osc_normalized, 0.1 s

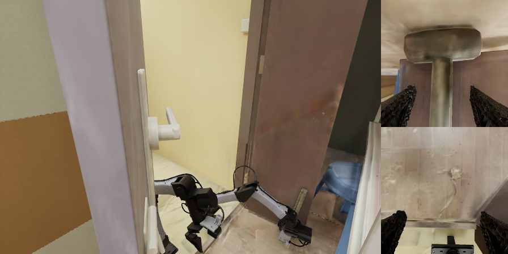R 268 -156 424, 45 1 -89, 1 -100 0, 94. L 464 427 177, -9 83 -56, -99 -5 9, 70. Camera 581 -607 1107, -63 70 -34, 74 67 0

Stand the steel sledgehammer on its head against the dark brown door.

[0.000, 0.000, 0.000, 0.000, 0.000, 0.000, -1.00, -0.002, -0.065, 0.024, -0.045, -0.163, 0.081, -0.49]
